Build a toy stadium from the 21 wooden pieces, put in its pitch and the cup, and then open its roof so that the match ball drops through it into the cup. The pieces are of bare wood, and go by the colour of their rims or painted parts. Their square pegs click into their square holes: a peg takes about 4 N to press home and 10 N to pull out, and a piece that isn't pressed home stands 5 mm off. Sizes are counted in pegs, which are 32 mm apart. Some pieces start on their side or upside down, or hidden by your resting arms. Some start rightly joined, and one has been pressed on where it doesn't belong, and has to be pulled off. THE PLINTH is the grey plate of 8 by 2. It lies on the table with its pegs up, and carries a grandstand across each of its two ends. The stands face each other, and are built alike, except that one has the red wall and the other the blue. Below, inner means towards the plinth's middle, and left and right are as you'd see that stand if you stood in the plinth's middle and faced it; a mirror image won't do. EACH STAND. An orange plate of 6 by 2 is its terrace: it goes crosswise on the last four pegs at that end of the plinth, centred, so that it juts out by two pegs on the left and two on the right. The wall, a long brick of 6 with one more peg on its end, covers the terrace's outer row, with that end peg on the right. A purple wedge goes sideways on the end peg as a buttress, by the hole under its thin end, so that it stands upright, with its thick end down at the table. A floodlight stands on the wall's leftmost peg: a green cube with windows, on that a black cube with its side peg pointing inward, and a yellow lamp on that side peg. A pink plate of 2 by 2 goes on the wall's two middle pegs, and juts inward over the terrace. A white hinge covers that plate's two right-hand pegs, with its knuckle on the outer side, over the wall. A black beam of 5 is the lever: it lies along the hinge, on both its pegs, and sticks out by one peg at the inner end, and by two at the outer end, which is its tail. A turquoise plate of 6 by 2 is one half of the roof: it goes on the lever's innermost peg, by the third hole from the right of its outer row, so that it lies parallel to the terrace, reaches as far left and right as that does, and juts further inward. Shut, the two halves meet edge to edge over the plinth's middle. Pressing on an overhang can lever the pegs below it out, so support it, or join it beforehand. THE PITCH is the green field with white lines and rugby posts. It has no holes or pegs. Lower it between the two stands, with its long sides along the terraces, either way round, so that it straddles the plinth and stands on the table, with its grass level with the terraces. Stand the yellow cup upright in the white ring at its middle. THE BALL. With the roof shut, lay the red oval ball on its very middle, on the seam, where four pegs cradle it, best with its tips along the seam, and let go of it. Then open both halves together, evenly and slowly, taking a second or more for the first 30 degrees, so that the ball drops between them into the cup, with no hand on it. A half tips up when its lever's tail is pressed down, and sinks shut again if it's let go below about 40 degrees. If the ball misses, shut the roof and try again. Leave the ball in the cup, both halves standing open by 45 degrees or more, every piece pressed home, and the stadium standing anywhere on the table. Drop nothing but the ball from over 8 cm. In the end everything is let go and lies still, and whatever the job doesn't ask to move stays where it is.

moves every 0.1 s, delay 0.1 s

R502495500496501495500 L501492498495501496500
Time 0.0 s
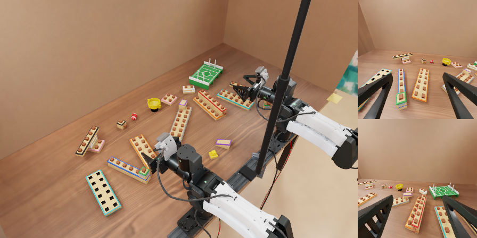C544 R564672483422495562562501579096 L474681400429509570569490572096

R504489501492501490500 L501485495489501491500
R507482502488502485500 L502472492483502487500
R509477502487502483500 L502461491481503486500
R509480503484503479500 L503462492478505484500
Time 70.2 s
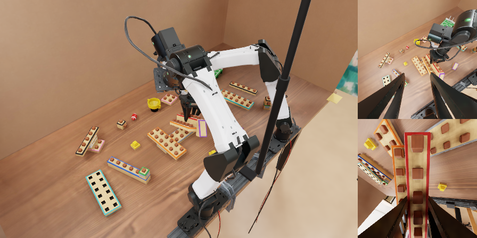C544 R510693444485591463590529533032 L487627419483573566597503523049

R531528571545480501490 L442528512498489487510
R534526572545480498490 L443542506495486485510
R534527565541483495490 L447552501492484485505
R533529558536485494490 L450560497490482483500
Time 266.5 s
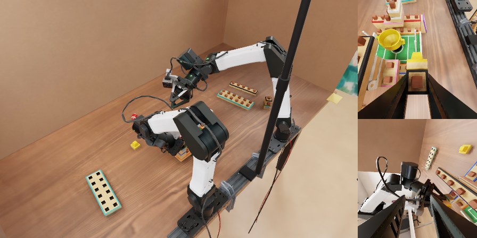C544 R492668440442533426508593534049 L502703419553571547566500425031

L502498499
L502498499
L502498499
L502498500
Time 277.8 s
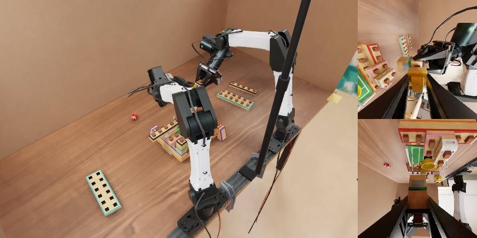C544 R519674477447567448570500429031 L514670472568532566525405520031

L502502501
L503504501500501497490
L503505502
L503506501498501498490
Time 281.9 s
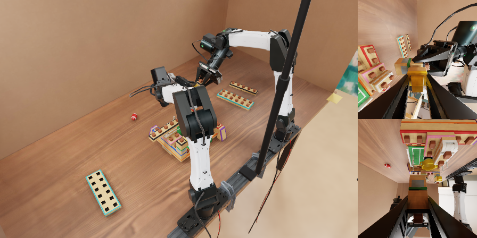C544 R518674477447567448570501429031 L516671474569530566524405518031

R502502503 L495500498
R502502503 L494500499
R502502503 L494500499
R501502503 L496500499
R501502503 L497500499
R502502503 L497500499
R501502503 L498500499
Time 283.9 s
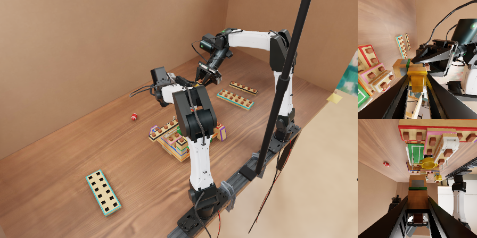C544 R518673476447567448571501429031 L516671474570529565524404517031

R483470473491492515490 L523513503496500502490
R482467471490492516490 L523514501495500501490
R482467470489492516490 L522513500495503500490
R483467470488492515490 L521513499495505498490
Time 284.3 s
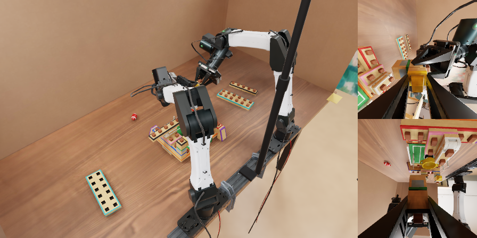C544 R518673477446567448571502429031 L517671475569530566525405516031

R483467469488492515490 L521512499496507497490
R483467470489492515490 L521513500496509495490
R483467470489492515490 L522513500495507498490
R483467469489491516490 L523512499495505501490
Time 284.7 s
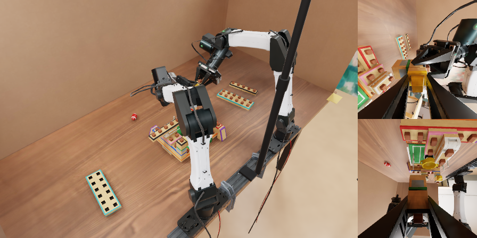C544 R518674477447567449570502429031 L517671475570530565524405517031

R488475477491493512490 L516508499497502500490
R493484485494496508490 L509506499499500499490
R498492493497498503490 L502502497500499499490
R503501500499500499490 L496499496500498499490
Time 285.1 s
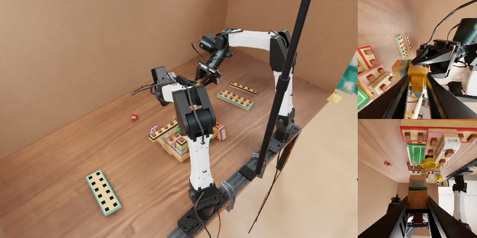C544 R518673477446567449570502429031 L517671475571529564525404516031

L498499496
L500499496
L500499496
L500499496
L500499496
L500499496
L499499497
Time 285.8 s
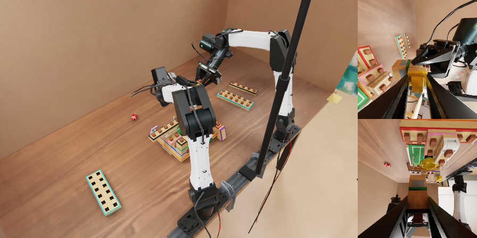C544 R518674477447567449570501429031 L517672475571528564524404516031

L499499497
L499499498
hold
hold
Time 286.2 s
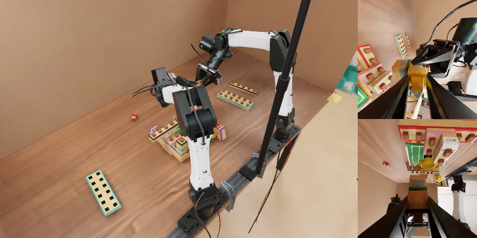C544 R518673476447567448571501430031 L517671474571529565524404516031

hold
hold
L499500500500500501519
L499500500500500501519
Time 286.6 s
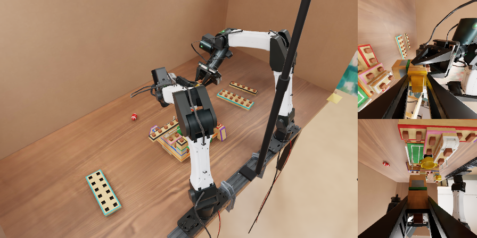C544 R518673476447567448571501430031 L517671474570529565524404517031

L500499500500500501513
L505498500
L507497500
L506497500
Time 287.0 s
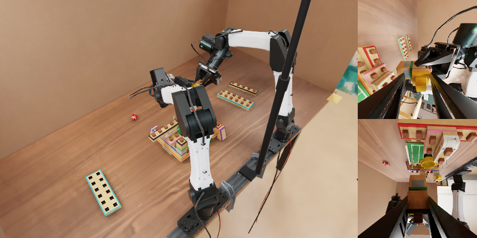C544 R518673476447566447571501430031 L515672474569530566524405519048

L505497500
L504496501
L496487494503502500500
L487478488505501501500
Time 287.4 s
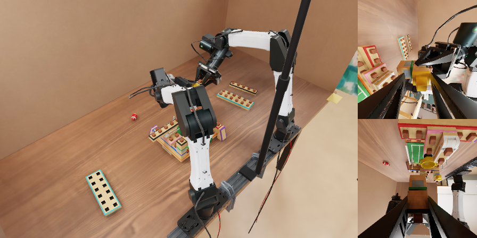C544 R518673476447566447571501430031 L515673474569531566524405519048

L479479481505502501500
L469483477504501501500
R497515504502500492490 L476486486506501501500
R494529508505500485490 L487486496509502503500
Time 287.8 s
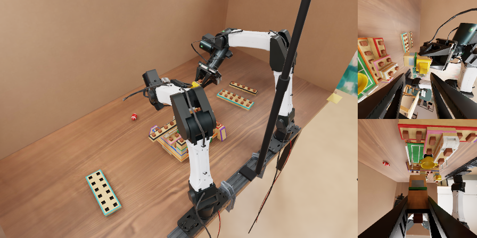C544 R518673476447567448571501430031 L510671466570532564521405524049

R491542514510501479490 L496486501508502502500
R491550516514502476490 L497487502506501501500
R496555511513502478490 L497488502505501501500
R502559508511502481490 L497488502504501501500
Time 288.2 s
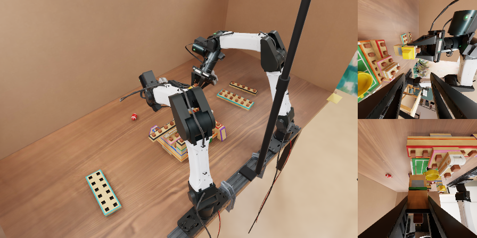C544 R515684481459579455570496429031 L509671466570531564523405521049

R501543507509502490490 L497489502504500501500
R501529503506501495490 L497494500
R501516499503501497490 L498498500
R503511495501500497490
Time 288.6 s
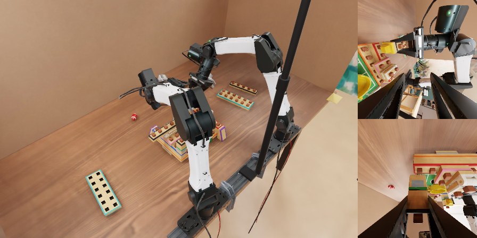C544 R513694484463586464569499427031 L508668466570529565524404516049

R504510493500500497490
R503508494
R503507494
R503506494
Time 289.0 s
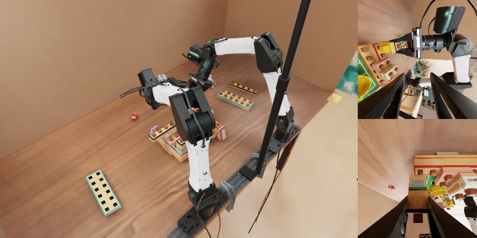C544 R513695484464586464569499427031 L508668466570529565524404516049

R502505495
R501502497
hold
hold
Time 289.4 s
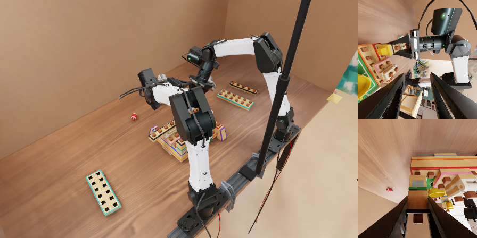C544 R514697483466587464569497427031 L508668466570529565524404516049

R500498500
R500497500
R500497500
R500497500
R500498500
R500497500
R500498500
hold
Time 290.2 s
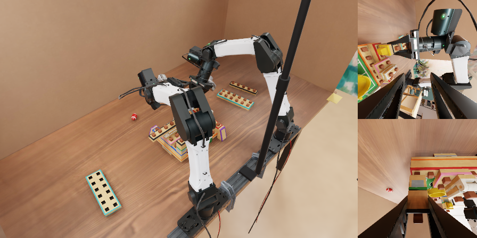C544 R514697483466587464569497427031 L508668466570529565524404516049

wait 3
R499500500
R499501501
R499502501
R499503501
R499505501
R500508500499500498490
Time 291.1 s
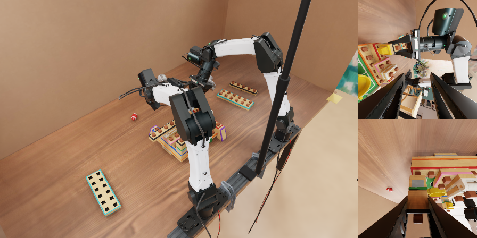C544 R514697483465587465569498427031 L508668466570529565524404517049

R501508500
R500507500
R500507500
R500507500
R500507500
R500507500
R500507500
R500506500
R499506501
R499504501
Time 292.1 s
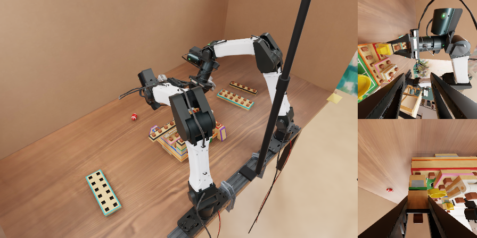C544 R514698483466587464569497427031 L508668466570529565524404517049

hold
R499498501
R499498501
R499498501
R499498501
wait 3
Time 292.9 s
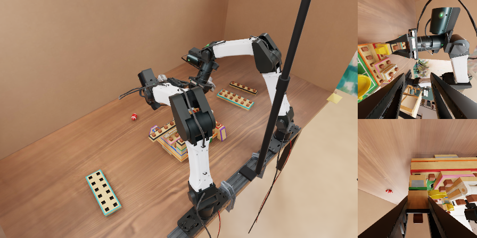C544 R514699483467587464569496427031 L508668466570529565524404517049

R501501502500500502490
R503504503500501503490
R509515502499501499490
R514524500499500495490
R518529497500500490490
R522536496501500485490
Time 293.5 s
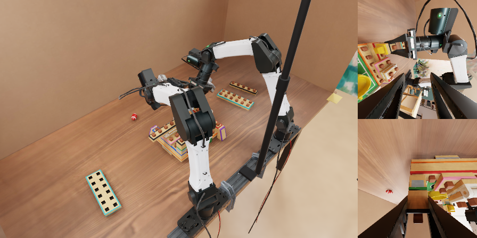C544 R513700483466587464569497427031 L508668466570529565524404517049

R521534495502500486490
R521532498504500487490
R523530500500501491490
R526530502497501494490
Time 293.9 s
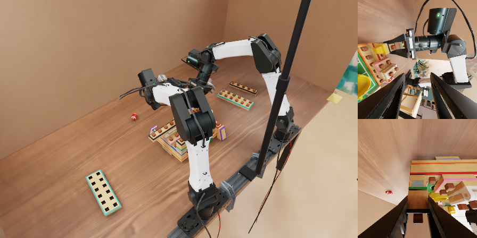C544 R513701483466587465569497427031 L508668466570529565524404517049

R524530500496501491490
R521531496495500486490
R514522497498500490490
R509514497501500494490
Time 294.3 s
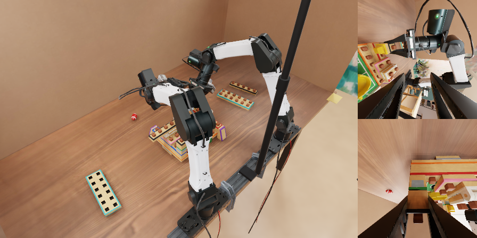C544 R514701483465586463569497427031 L508668466570529565524404517049

R505504497501500498490
R502495498500500501490
R503496497
R502496498
R503497499
R503497499
R503497499
R503497499
R503497498
R503497498
R503497498
R503497499
R502497499
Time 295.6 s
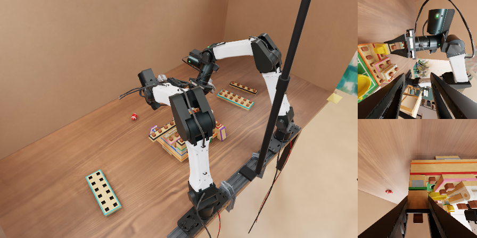C544 R514701483465586463569496428031 L508668466570529565524404517049

R501497500
R500497500
R499497500
R499498500
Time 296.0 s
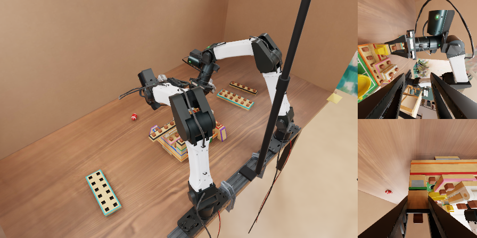C544 R514701483466586463569496428031 L508668466570529565524404517049

R499498500
R499498500
R499498500
R499498500
R499498500
R499498500
R499498500500500501522 L489505500496496505500
R499498500500500501522 L479511500493492510500
R499499499500500500514 L464514495489489519500
R500506500 L452513493488488527500
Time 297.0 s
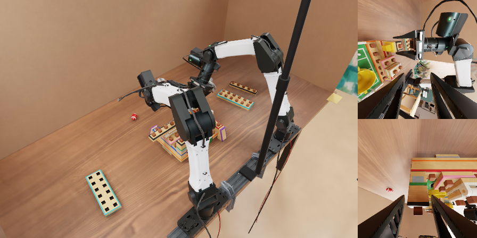C544 R514698483464586464569499428051 L506672464567537565524407527049

R508492508500501499500 L445515482485491533500
R514475516 L442519472481494536500
R522460526505497502500 L444519460478499537460
R525451536512492507500 L446518453476503536460
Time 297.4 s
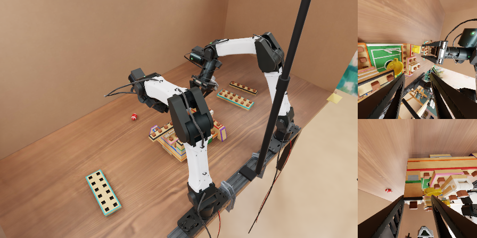C544 R518695484466586462568494427052 L493676455548566558541424551038

R533471536520479508500 L451516446475508533478
R539494535526469508500 L455514442474511530500
R543512534530461505500 L464519444476512524500
R546520532531457502500 L473524446477513518500
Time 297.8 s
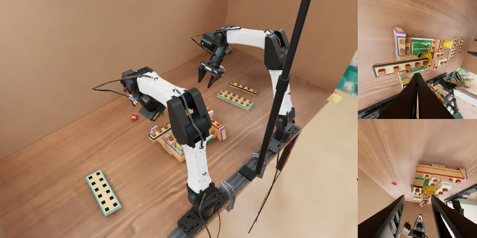C544 R526684493463588470575509435052 L482680438532587536558451565002

R546521530531454500540 L480524466486510513500
R546520529531452499540 L486524484493507510500
R548520527530451497519 L491515494498505506500
R550521525528450495500 L495506496499503504500
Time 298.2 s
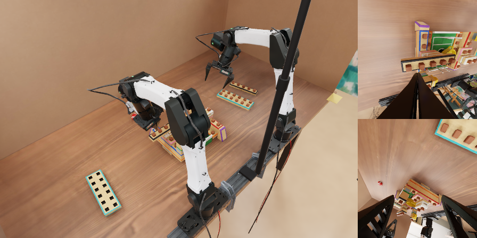C544 R542690503470594483594526479091 L476688427521596519570472565002

R551523522526450492500 L497501497499502502500
R551524521525449490500 L497500497
R552526518523449488500 L497500498
R552526516521448487500 L497500498
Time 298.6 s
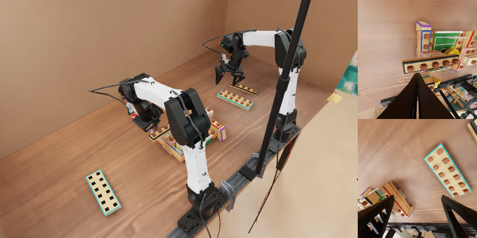C544 R557697510478598496594522528091 L475689426520596518571473565002

R550528512517451486500 L498500498
R546529509514454485500 L498499499
R532533508509464487500
R520536507506472489500
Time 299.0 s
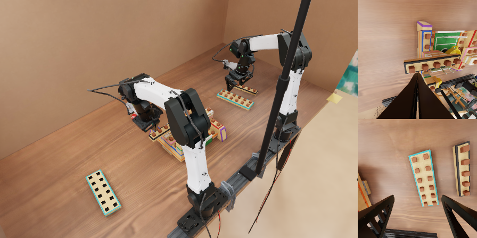C544 R571705515487599506574505567091 L475689426519597518572474564002

R511528505503482492500
R510523499498490493500
R509517497497494494500
R507514498498497495500
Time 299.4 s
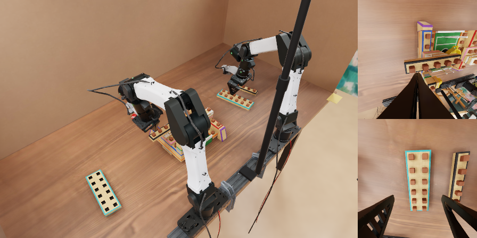C544 R573710517490599510561498579091 L475689426519597518573474564002

R507514498498498496500
R507514498497498496500
R506512498497498496500
R504507499
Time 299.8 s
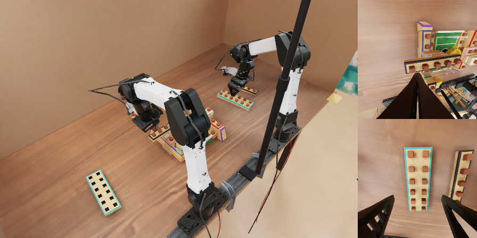C544 R574712517492599509559498580091 L475689426519597518572474564002

R502502500
hold
hold
hold
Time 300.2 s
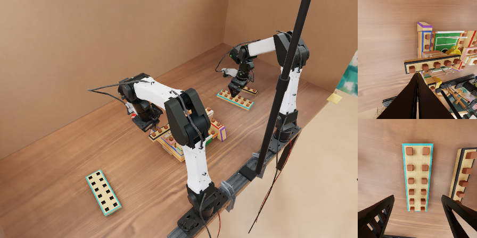C544 R575713517494599508559497581091 L474689426519597518573474564002

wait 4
R498509500 L501503499
R497517501 L501506499
R497525499 L502509498
R496527497 L502512498
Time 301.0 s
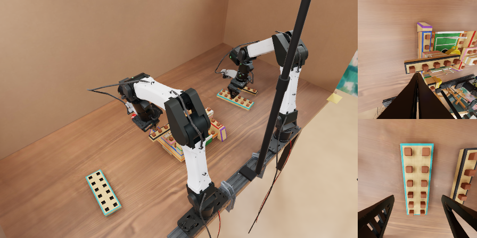C544 R574716517494599508559497581091 L474689426518597518573474564002

R496523498 L503512496
R497519498 L504511495
R497513499 L504509496
R498509499 L504508496
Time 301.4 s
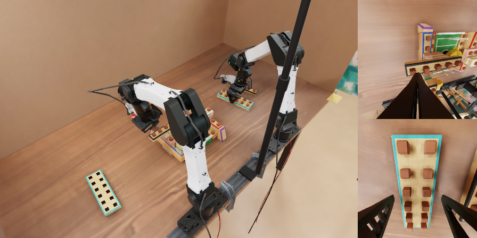C544 R574724517494600507559497581091 L474690426518597519573474564002

R497505499 L504507497
R497502499 L504507497
R497501499 L503505497
R497501499 L502502499
